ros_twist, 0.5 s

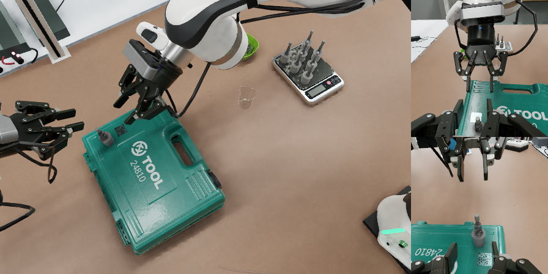R 560 -26 176, -3 83 -56, 100 4 -1, 52. L 557 75 241, 5 -88 -46, -100 -6 0, 36. Camera 152 15 810, 36 -24 -90, -53 -85 1

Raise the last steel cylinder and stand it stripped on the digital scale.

right_twist: {linear: {x: -0.001, y: 0.068, z: -0.079}, angular: {x: 0.00, y: 0.00, z: 0.00}}
right_gripper: {position: 0.052}
left_twist: {linear: {x: 0.000, y: 0.000, z: 0.000}, angular: {x: 0.00, y: 0.00, z: 0.00}}
left_gripper: {position: 0.036}
